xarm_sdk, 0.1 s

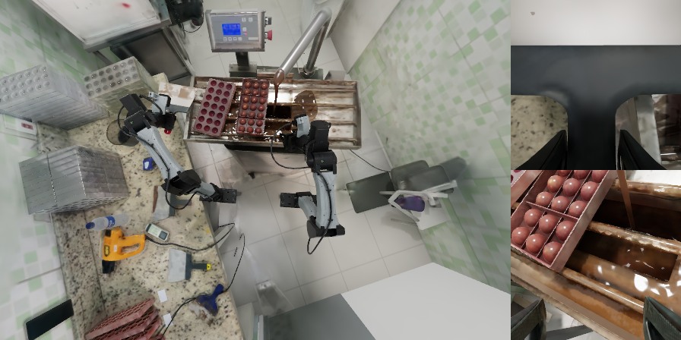R 289 -111 308, 53 54 -65, 45 -84 -32, 64. L 341 415 285, 49 -1 -87, -10 -99 -5, 34. Camera 36 -21 1075, 11 5 -99, 7 -100 -4
right.set_servo_cartesian([288.5, -111.4, 308.4, -153.9, -43.2, 9.5])
right.set_gripper_position(550)
left.set_servo_cartesian([341.2, 415.4, 284.6, -177.0, -29.1, -7.1])
left.set_gripper_position(291)

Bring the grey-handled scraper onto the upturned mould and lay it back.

right.set_servo_cartesian([287.3, -110.4, 308.2, -153.8, -43.2, 9.7])
right.set_gripper_position(552)
left.set_servo_cartesian([342.8, 416.5, 283.3, -177.3, -28.9, -7.0])
left.set_gripper_position(0)
